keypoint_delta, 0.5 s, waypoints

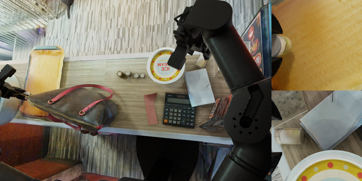R 53 737 247, 19 98 -8, -85 21 49, 56. L -912 735 102, -8 99 -11, 82 1 -58, 42. Camera 844, -30 95 13, 95 30 0

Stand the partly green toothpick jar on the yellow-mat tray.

R500500500496501502504499498 L469536464515502533522502519
